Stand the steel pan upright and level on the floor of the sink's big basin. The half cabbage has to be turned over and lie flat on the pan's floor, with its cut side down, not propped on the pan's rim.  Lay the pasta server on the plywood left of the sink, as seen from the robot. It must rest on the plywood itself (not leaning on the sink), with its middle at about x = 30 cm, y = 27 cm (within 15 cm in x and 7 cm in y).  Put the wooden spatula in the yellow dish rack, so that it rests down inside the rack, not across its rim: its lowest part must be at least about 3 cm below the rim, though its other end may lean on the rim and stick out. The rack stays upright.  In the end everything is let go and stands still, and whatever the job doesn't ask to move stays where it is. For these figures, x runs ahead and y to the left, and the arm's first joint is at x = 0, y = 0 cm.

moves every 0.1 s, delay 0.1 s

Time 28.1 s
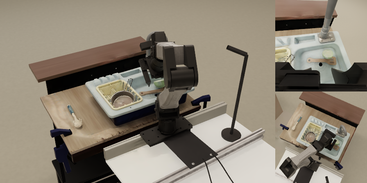C534 R522703565489577562594489531073

R513499524511499501500
R510498521511499501500
R504497520510498501500
R501497519509498500500
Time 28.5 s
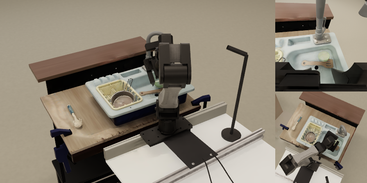C534 R526705569488575566595489530073

R499497519508499500500
R500498518507500500500
R499499517507500500500
R499498516507500500500
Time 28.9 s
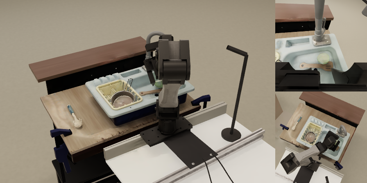C534 R526707571487574566594489531073

R499496514507500500500
R500494512507500500500
R500493511506500500500
R500494509506500500500
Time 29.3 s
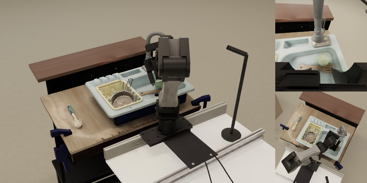C534 R526708573487573567594489531073

R499494509505500500500
R499494509506500500500
R499495507505500500500
R500496505503500500500
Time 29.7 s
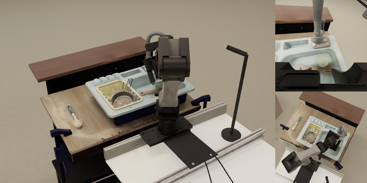C534 R526707574487571569594488530073

R500497503
R500497502
hold
hold
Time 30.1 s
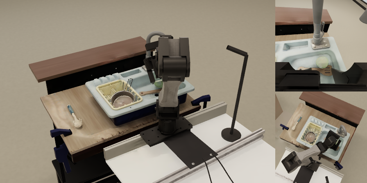C534 R526707575487570570594487530073

hold
R500502510502501501500
R499504518504501501500
R498506524505501501500
R498504519505501501500
R499503516504501501500
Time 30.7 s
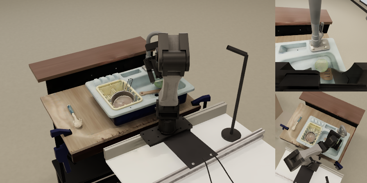C534 R526709579487569571594487530073

R498504514503501501500
R498508511
R498509509
R498507509
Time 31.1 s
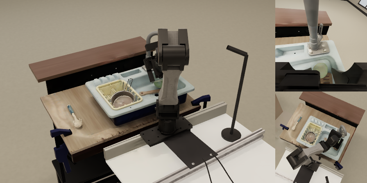C534 R526710583487567573594486530073

R498507505499501502500
R498508500497501502500
R498507498497501502500
R498505498497501502500
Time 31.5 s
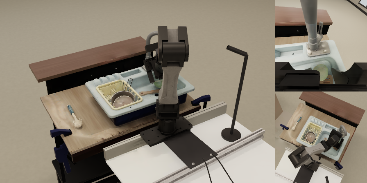C534 R526712584487568572594486530073

R498504498498501502500
R498503498
R498503498
R498503498
R498503498
R498503498
R499503499
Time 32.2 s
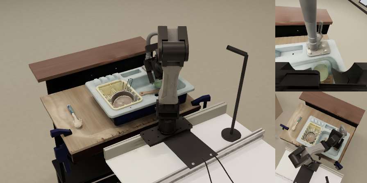C534 R526713584486568572595487530073

R499502499
hold
hold
hold
